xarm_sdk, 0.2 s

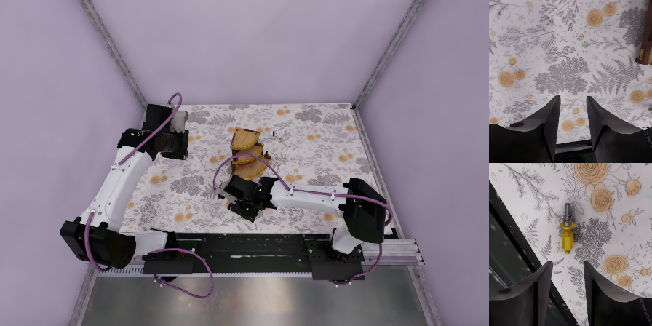R 129 15 70, 13 33 -93, 92 -39 -1, 35. L 298 252 222, 56 -10 -82, -18 -98 0, 29. Camera -121 10 858, 51 2 -86, 1 -100 -2
right.set_servo_cartesian([128.5, 14.9, 70.2, -179.2, -20.9, 67.0])
right.set_gripper_position(361)
left.set_servo_cartesian([298.2, 252.1, 221.6, -179.7, -34.9, -10.5])
left.set_gripper_position(300)

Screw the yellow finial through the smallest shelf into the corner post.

right.set_servo_cartesian([123.2, 12.6, 53.6, -180.0, -19.5, 66.4])
right.set_gripper_position(368)
left.set_gripper_position(304)
